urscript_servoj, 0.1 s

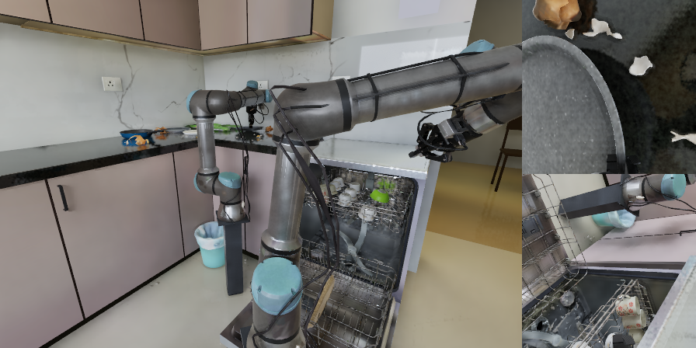R joints 69 -84 72 -46 -48 -43, 487 -237 941, -14 76 -63, -11 62 77, 0. L joints 138 -91 87 -106 -75 235, 235 941 901, 4 42 -91, -8 -91 -42, 8. Camera -158 -838 1115, 24 92 -30, 97 -26 0
servoj([1.2106, -1.4692, 1.2565, -0.7990, -0.8461, -0.7527]) # right
rq_move(255) # right
servoj([2.4030, -1.5848, 1.5123, -1.8530, -1.3134, 4.1059]) # left
rq_move(231) # left

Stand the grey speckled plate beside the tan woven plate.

servoj([2.4030, -1.5620, 1.3270, -1.6904, -1.3135, 4.1059]) # left
rq_move(255) # left
